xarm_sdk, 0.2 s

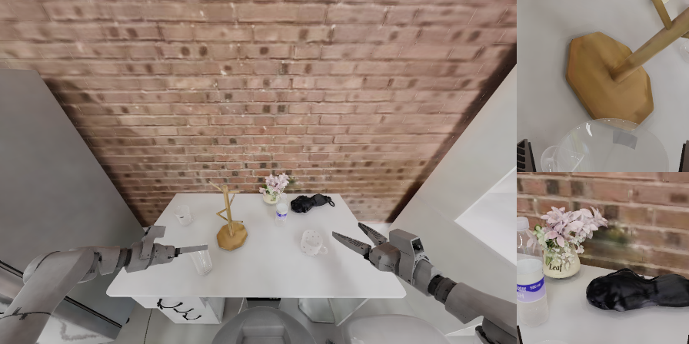R 402 -330 220, 88 29 -37, 31 -95 0, 119. L 407 291 93, 46 -64 -62, -28 -77 58, 108. Base. Camera 51 26 721, 84 -1 -54, -1 -100 0
right.set_servo_cartesian([402.2, -330.1, 219.9, 179.6, -68.1, 18.3])
right.set_gripper_position(842)
left.set_servo_cartesian([407.1, 291.3, 92.7, 136.9, -31.9, 6.4])
left.set_gripper_position(762)
base.move(0.0, 0.0, 0.0)

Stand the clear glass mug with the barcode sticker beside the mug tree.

right.set_gripper_position(841)
left.set_servo_cartesian([405.9, 293.9, 91.5, 137.3, -31.9, 6.1])
left.set_gripper_position(761)
